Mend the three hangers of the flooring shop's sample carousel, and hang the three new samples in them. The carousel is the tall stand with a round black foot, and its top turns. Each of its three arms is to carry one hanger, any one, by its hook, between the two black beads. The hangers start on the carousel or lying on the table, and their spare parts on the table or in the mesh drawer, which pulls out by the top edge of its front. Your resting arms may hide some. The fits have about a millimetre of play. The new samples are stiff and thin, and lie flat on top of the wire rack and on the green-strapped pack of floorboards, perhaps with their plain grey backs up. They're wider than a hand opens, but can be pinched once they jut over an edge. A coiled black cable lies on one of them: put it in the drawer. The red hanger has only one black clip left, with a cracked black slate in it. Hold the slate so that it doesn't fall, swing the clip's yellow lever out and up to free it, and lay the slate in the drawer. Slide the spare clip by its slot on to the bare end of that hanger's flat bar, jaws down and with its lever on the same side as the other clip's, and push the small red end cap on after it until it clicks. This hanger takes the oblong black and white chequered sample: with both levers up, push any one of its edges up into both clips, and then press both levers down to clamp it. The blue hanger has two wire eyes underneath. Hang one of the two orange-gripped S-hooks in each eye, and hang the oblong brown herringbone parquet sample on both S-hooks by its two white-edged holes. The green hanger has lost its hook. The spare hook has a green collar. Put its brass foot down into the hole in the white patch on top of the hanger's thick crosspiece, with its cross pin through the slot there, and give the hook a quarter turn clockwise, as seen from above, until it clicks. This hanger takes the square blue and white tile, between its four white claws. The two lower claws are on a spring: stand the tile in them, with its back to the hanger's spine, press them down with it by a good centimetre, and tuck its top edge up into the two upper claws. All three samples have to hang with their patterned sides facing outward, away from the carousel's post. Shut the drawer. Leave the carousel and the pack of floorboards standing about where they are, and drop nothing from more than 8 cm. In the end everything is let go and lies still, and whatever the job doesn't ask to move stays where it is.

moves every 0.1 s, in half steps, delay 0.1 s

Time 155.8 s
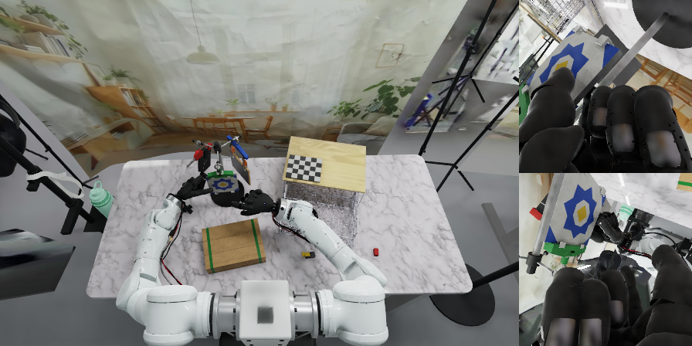C557 R475763383417554487554572456034e578752307 L439771413597525509491502600024e400744296

R499500506478510508500 L464482488497502518500
R498498507470514511500 L465472477492506532500
R495500507469514512495 L471468480496504529517
R496498508469514512495 L489482486498502520517
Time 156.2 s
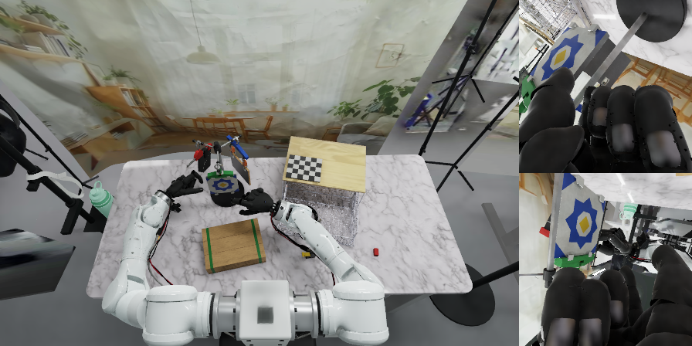C557 R474763384412545484545565438034e576755303 L431766410591540507492503600032e393739293

R498498507468514511500 L496486480492504525508
R498498507468516511500 L493474475489506534500
R498498507469516512500 L491458479493506539500
R497498505469514512500 L492454484493506539500
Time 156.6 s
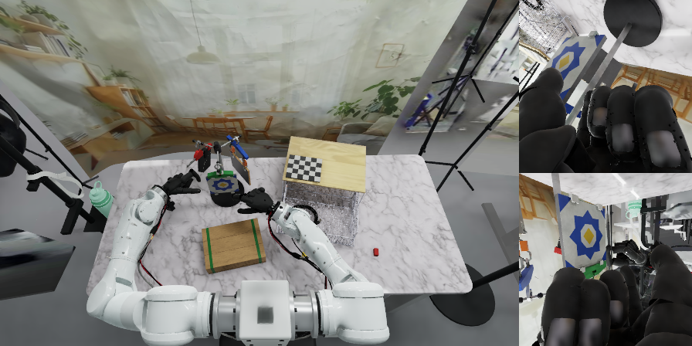C557 R473763386407534485532551420032e572758298 L430762406581559501493508599040e387732291

R498500507466514512500 L497464493494504528518
R496498508467514514500 L500476497497502515518
R496498508467514514500 L500472497493504523508
R498498507466516512500 L497454500489504534500
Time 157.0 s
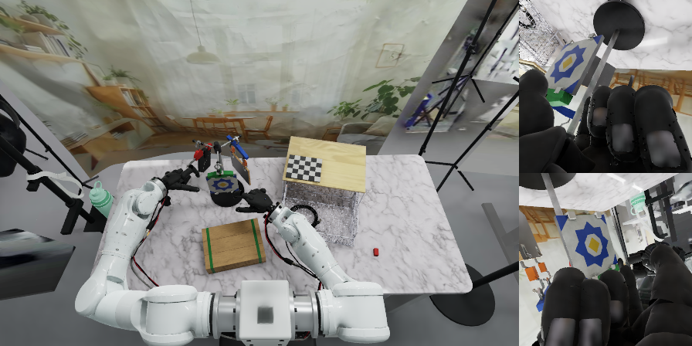C557 R473763388403522488519532407032e568760293 L429756404569572495494513599057e383725292

R498496507466516512500 L501440507494504531511
R495496507467514514500 L503450510496502524511
R496496508467514514500 L503452516495502525511
R496498508466516512500 L506446521493504526507
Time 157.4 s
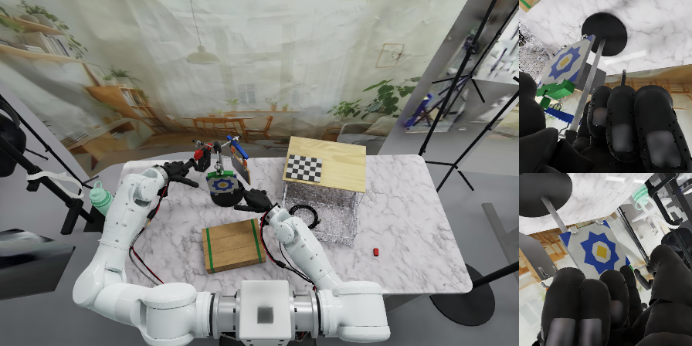C557 R472763389401511494506508401032e563762289 L429746406552585489492517598070e384721300

R498496504482508507500 L510442528493502523513
L511448530494500521511
L515448537493502523512
L517446546490504526508
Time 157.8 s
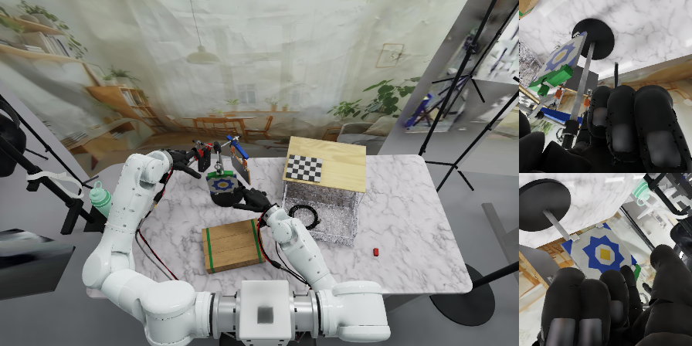C557 R471762390400508497503501400032e560762287 L429736411536592483489522597086e389716314

L525446557489506527500
L528450563490506529500
L525464547491504520500
L525482549489506522500
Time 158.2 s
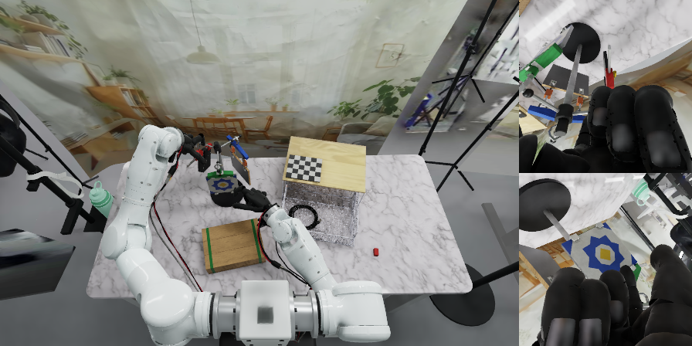C557 R471762390400508497503501400032e560762287 L434727421518595475489527596089e402708330

L524496561484508531500
L519526546488506523500
L505552525495502509500e520490512
L486552501e487506493
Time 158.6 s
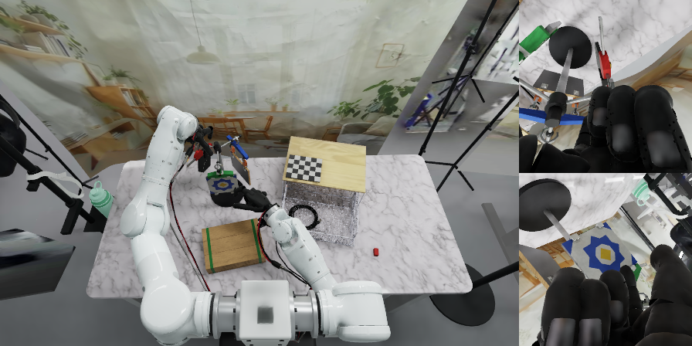C557 R472762390400508497503501400032e560762287 L437731430504595468489532594089e412702339

L481532487
L487512484
L489508483
L487504484
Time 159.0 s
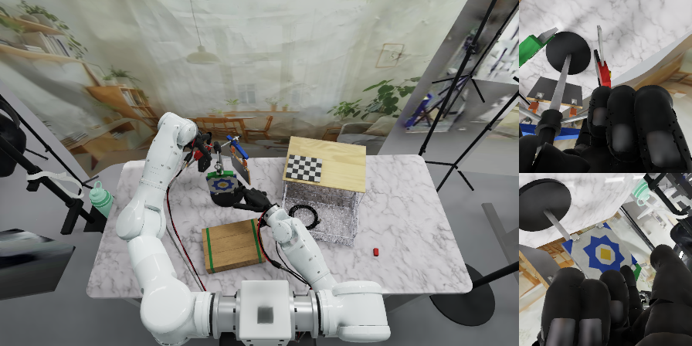C557 R472762390400508497503501400032e560762287 L435735427503594467488533594089e408703337

L486502483
L488502482
L488504482e475494485
L489504480e473492483
